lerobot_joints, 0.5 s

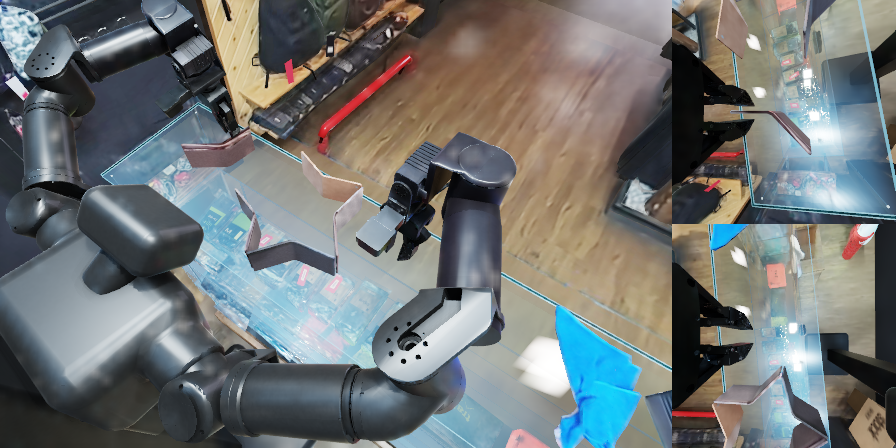R joints 44 -132 -52 -84 -23 -64 86, 420 -254 187, 0 1 -100, 0 100 1, 25. L joints 62 122 72 -76 -6 -78 -75, 459 343 119, 14 -1 -99, 8 100 0, 25. Camera 48 -411 890, 40 35 -84, 66 -75 0
{"right_j1.pos": 43.9, "right_j2.pos": -132.1, "right_j3.pos": -52.2, "right_j4.pos": -84.0, "right_j5.pos": -23.2, "right_j6.pos": -63.9, "right_j7.pos": 86.4, "right_grip.pos": 24, "left_j1.pos": 61.6, "left_j2.pos": 122.1, "left_j3.pos": 71.6, "left_j4.pos": -75.5, "left_j5.pos": -5.9, "left_j6.pos": -78.0, "left_j7.pos": -74.6, "left_grip.pos": 25}

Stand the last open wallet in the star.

{"right_j1.pos": 43.9, "right_j2.pos": -132.1, "right_j3.pos": -52.2, "right_j4.pos": -84.0, "right_j5.pos": -23.2, "right_j6.pos": -63.9, "right_j7.pos": 86.4, "right_grip.pos": 25, "left_j1.pos": 68.0, "left_j2.pos": 120.2, "left_j3.pos": 75.7, "left_j4.pos": -78.8, "left_j5.pos": -13.9, "left_j6.pos": -74.9, "left_j7.pos": -69.5, "left_grip.pos": 0}
